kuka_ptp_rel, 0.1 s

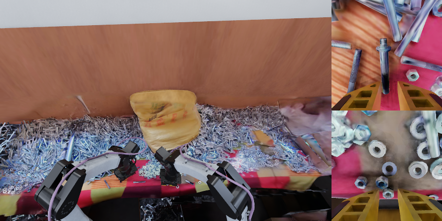R joints 48 115 77 -50 -9 46, 231 -18 335, -8 14 -99, 3 -99 -14, 22. L joints -26 97 54 -43 -3 -61, 262 194 331, 8 3 -100, 58 -81 2, 19. Camera -63 -19 1189, 69 3 -73, 6 -100 1

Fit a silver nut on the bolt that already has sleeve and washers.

R: GRIP(22.2)
L: PTP_REL {A1 0.32, A2 0.35, A3 0.72, A4 -0.15, A5 0.11, A6 0.25}
L: GRIP(18.4)
